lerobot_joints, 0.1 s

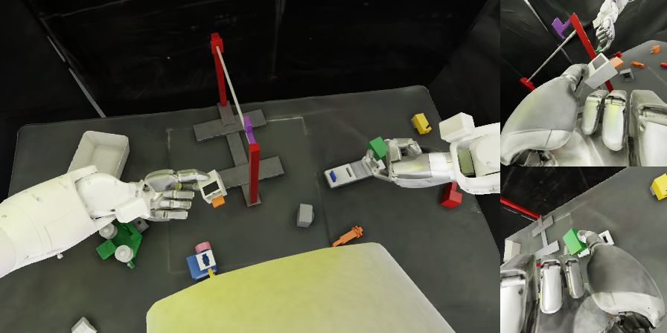R joints 83 -81 -9 96 134 -51 -10, 456 -305 166, 87 22 -43, 31 -94 14, 25, tips -49 -79 197, -46 -113 198, -27 -77 97, -7 -79 92, 11 -86 81. L joints 100 -40 -50 79 54 33 -29, 432 73 179, -12 -95 27, -16 -25 -95, 25, tips -47 76 195, -48 112 195, -27 78 98, -5 80 94, 13 86 84. Camera 171 32 800, 41 -7 -91, -17 -99 0
{"right_j1.pos": 83.2, "right_j2.pos": -80.8, "right_j3.pos": -9.3, "right_j4.pos": 96.3, "right_j5.pos": 134.5, "right_j6.pos": -51.3, "right_j7.pos": -9.8, "right_grip.pos": 26, "right_thumb_x.pos": -48.6, "right_thumb_y.pos": -79.1, "right_thumb_z.pos": 197.4, "right_index_x.pos": -46.0, "right_index_y.pos": -112.9, "right_index_z.pos": 197.7, "right_middle_x.pos": -27.2, "right_middle_y.pos": -76.9, "right_middle_z.pos": 96.6, "right_ring_x.pos": -7.4, "right_ring_y.pos": -79.2, "right_ring_z.pos": 91.6, "right_little_x.pos": 11.3, "right_little_y.pos": -86.3, "right_little_z.pos": 81.5, "left_j1.pos": 100.3, "left_j2.pos": -39.5, "left_j3.pos": -49.9, "left_j4.pos": 79.4, "left_j5.pos": 54.4, "left_j6.pos": 32.6, "left_j7.pos": -29.1, "left_grip.pos": 26, "left_thumb_x.pos": -47.3, "left_thumb_y.pos": 76.3, "left_thumb_z.pos": 194.8, "left_index_x.pos": -48.3, "left_index_y.pos": 112.2, "left_index_z.pos": 194.9, "left_middle_x.pos": -26.6, "left_middle_y.pos": 77.9, "left_middle_z.pos": 98.5, "left_ring_x.pos": -5.5, "left_ring_y.pos": 79.5, "left_ring_z.pos": 93.5, "left_little_x.pos": 12.5, "left_little_y.pos": 85.5, "left_little_z.pos": 84.1}

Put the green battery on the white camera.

{"right_j1.pos": 83.8, "right_j2.pos": -81.8, "right_j3.pos": -9.0, "right_j4.pos": 99.7, "right_j5.pos": 133.4, "right_j6.pos": -50.1, "right_j7.pos": -7.7, "right_grip.pos": 0, "right_thumb_x.pos": -48.6, "right_thumb_y.pos": -79.0, "right_thumb_z.pos": 197.4, "right_index_x.pos": -46.0, "right_index_y.pos": -112.9, "right_index_z.pos": 197.7, "right_middle_x.pos": -27.2, "right_middle_y.pos": -76.9, "right_middle_z.pos": 96.6, "right_ring_x.pos": -7.5, "right_ring_y.pos": -79.2, "right_ring_z.pos": 91.5, "right_little_x.pos": 11.3, "right_little_y.pos": -86.3, "right_little_z.pos": 81.5, "left_j1.pos": 100.3, "left_j2.pos": -39.5, "left_j3.pos": -49.9, "left_j4.pos": 79.4, "left_j5.pos": 54.4, "left_j6.pos": 32.6, "left_j7.pos": -29.1, "left_grip.pos": 0, "left_thumb_x.pos": -47.3, "left_thumb_y.pos": 76.0, "left_thumb_z.pos": 194.9, "left_index_x.pos": -48.2, "left_index_y.pos": 111.9, "left_index_z.pos": 194.8, "left_middle_x.pos": -26.6, "left_middle_y.pos": 77.9, "left_middle_z.pos": 98.5, "left_ring_x.pos": -5.4, "left_ring_y.pos": 79.5, "left_ring_z.pos": 93.6, "left_little_x.pos": 12.5, "left_little_y.pos": 85.5, "left_little_z.pos": 84.1}
